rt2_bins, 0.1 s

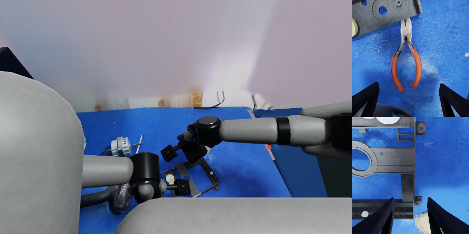R 402 5 61, -1 0 -100, 89 45 -1, 39. L 244 130 56, 0 1 -100, -99 -13 0, 72. Base. Camera 62 61 643, 69 0 -73, 0 -100 0

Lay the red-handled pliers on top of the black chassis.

0 128 128 124 128 128 128 146 128 128 126 128 128 128 54 128 128 128
